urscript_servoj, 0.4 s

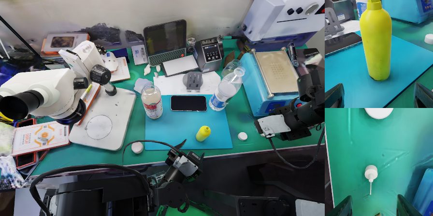R joints -9 88 55 -54 0 -114, 255 -349 63, 4 -1 -100, 96 26 3, 45. L joints -81 125 31 79 -45 -9, 180 -66 41, 81 -56 -19, -58 -82 -4, 71. Camera 78 31 596, 42 2 -91, 4 -100 -1
servoj([-0.1567, 1.5383, 0.9522, -0.9472, 0.0008, -1.9882]) # right
rq_move(138) # right
servoj([-1.4186, 2.1884, 0.5391, 1.3816, -0.7892, -0.1488]) # left
rq_move(71) # left

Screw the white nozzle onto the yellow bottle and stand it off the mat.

servoj([-0.1512, 1.5479, 0.9538, -0.9834, 0.0005, -1.9914]) # right
rq_move(139) # right
servoj([-1.4193, 2.1930, 0.5540, 1.4173, -0.7912, -0.1414]) # left
rq_move(73) # left
